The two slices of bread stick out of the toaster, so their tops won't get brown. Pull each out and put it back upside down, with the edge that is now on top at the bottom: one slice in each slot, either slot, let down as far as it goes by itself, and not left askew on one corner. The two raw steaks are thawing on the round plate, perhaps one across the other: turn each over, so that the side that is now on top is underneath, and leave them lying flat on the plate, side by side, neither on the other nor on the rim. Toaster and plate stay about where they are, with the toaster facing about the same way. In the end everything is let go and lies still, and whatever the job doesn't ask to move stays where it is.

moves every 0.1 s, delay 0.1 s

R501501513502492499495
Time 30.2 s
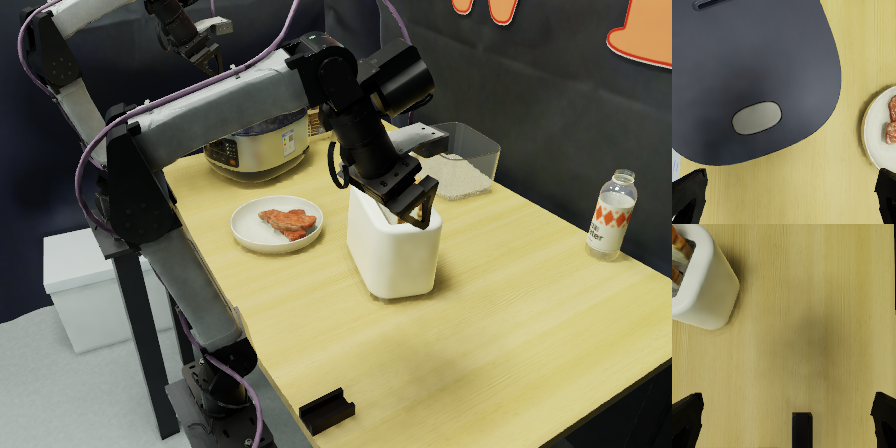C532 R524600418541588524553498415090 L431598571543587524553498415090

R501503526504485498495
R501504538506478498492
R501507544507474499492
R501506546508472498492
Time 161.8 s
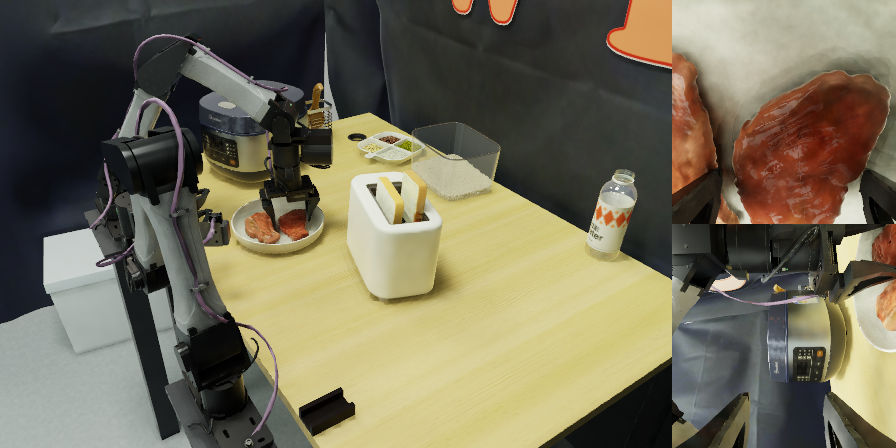C532 R439635485543499590500600501055 L475668519503600501597497522072

R499500501500500500518 L503504496498500499492
R499499501 L504504496498500499492
R498499501 L505504496498500499492
R498499501500501500500 L506504497498500498492
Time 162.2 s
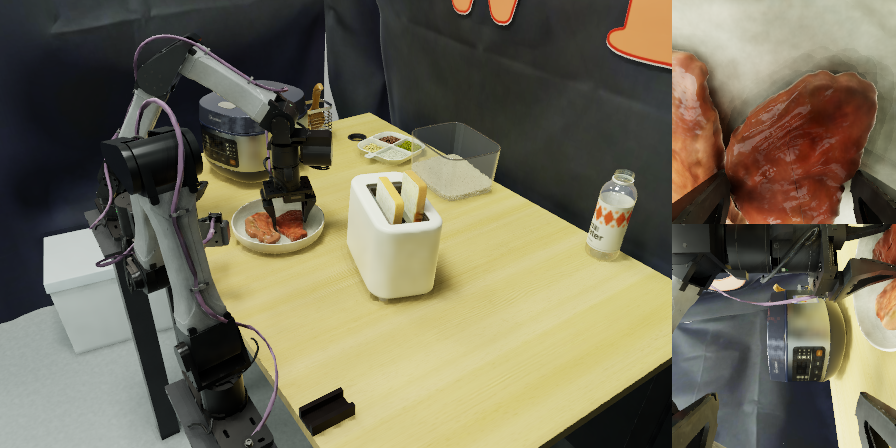C532 R439635485543499590500600501073 L474668518501600501598499522062

R498498501 L508497497498500496492
R498498502 L511490497498500494492
R498498502 L511480497498501493492
R497497503500502500500 L511470497498501492495
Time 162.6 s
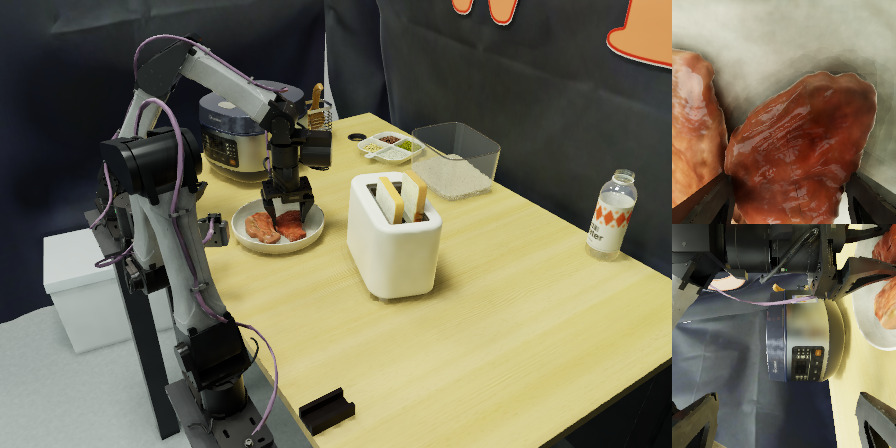C532 R439635485543500590500600500073 L474668518501600501597499522058

R497497503 L506457497498505493495
R497497503 L500445497498509493506
R498498502 L490436499499516494500
R498498502500502500500 L478433501500521496500
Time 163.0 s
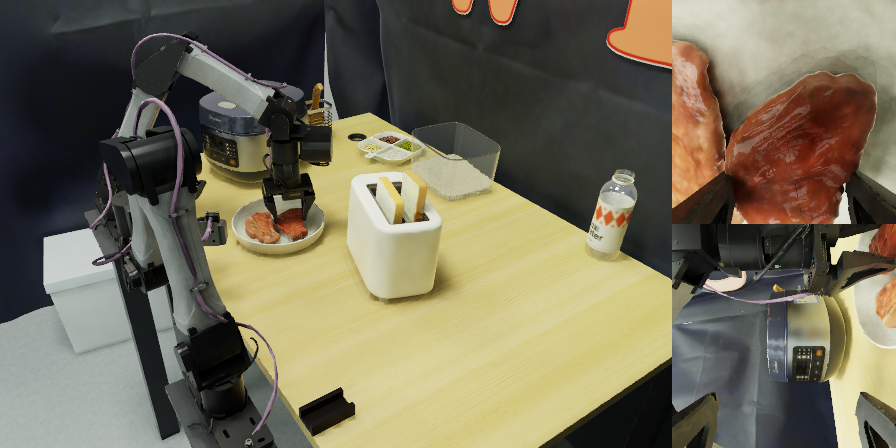C532 R438635485544500590500600500073 L475663517505600499598496517058

R498498502 L479446503500518498500
R498498502 L472452504501520500500
R499498502 L467455504501523502500
R499498502 L471460504501520502500
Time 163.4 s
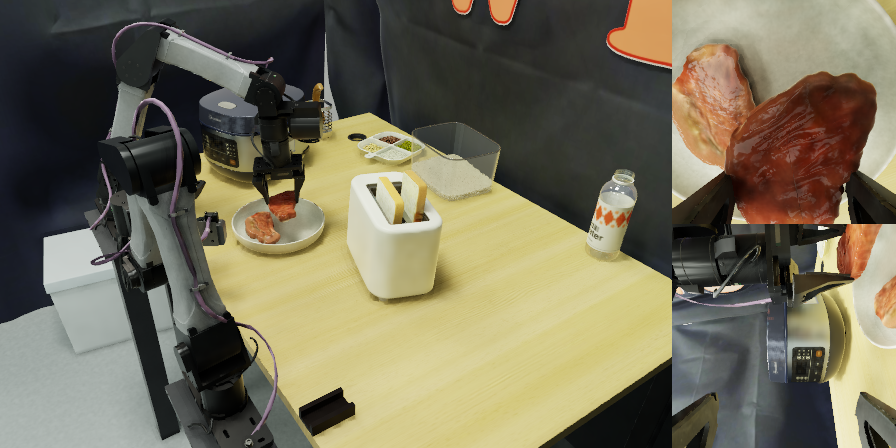C532 R438635485545500590500600500073 L470652516505600498600495500058

R498497502 L467456504501522501500
R498497502501502501500 L466457504502522502500
R498497503 L468460504501520501500
R498497503 L469461504501519501500
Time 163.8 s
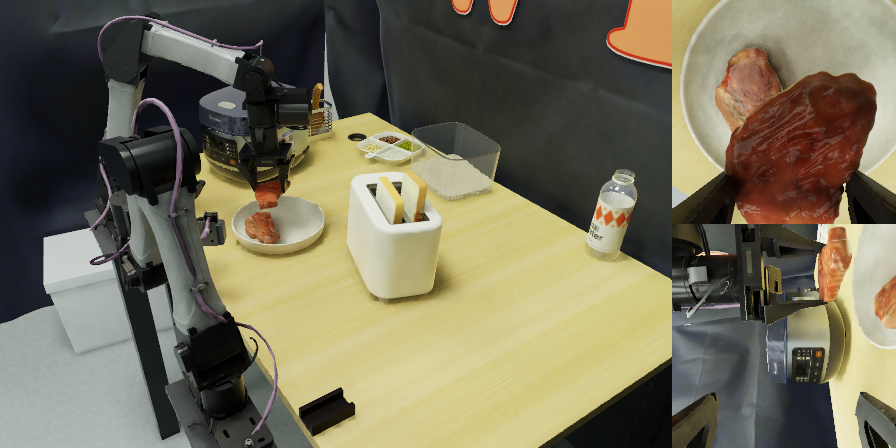C532 R438634485545500589500600500073 L463644516503600498598496482058

R499497502 L471465505501517501500
R499497502 L473468505501516501500
R498498502 L475470504501514501500
R498497502 L479472504501511500500
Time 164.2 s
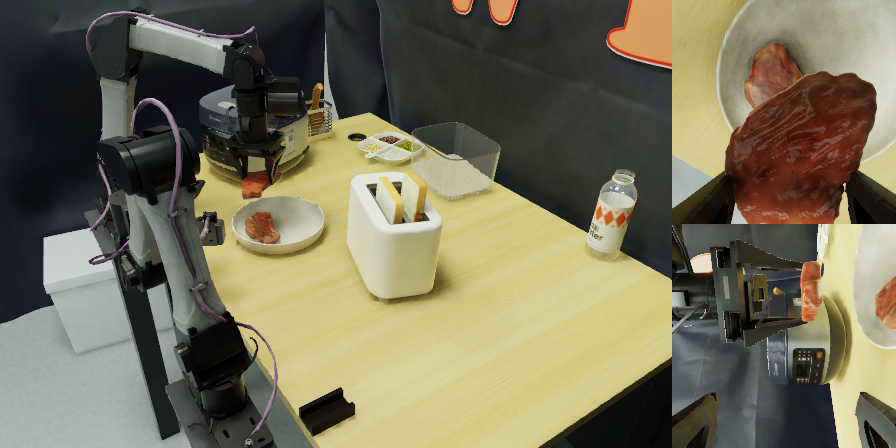C532 R438634485546500589500600500073 L458639517501600498595498469058

R498497502 L480474504501510500500
R499497502 L482475505501510499500
R499497502 L482475505501510499500
R499497502 L484477505501508498500
